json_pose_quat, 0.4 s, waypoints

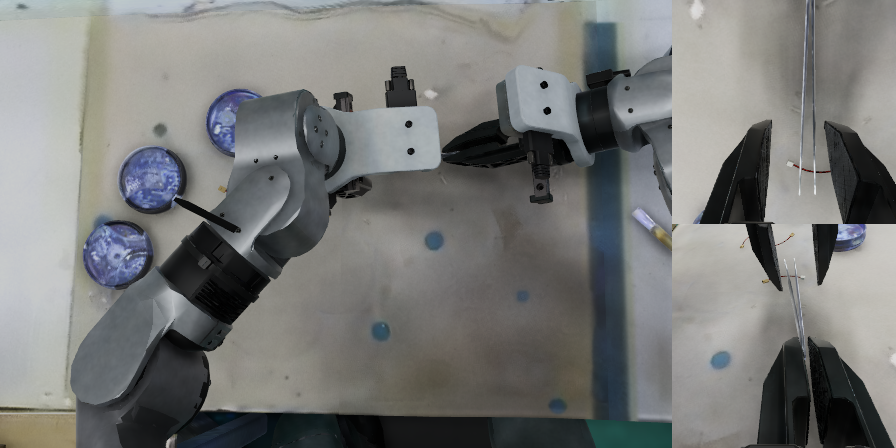R 275 -127 45, 21 90 -39, 96 -27 -11, 3. L 296 -50 33, 1 -24 -97, -97 25 -8, 29. Camera 140 -54 713, 17 6 -98, -33 -94 -12
{"right": {"position": [0.275, -0.127, 0.045], "rotation": [0.368, -0.681, -0.481, -0.412], "gripper": 0.003}, "left": {"position": [0.296, -0.050, 0.033], "rotation": [0.070, 0.605, -0.787, 0.102], "gripper": 0.029}}

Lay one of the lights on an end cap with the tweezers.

{"right": {"position": [0.284, -0.134, 0.046], "rotation": [0.354, -0.673, -0.501, -0.414], "gripper": 0.000}, "left": {"position": [0.303, -0.055, 0.034], "rotation": [0.090, 0.615, -0.779, 0.084], "gripper": 0.030}}
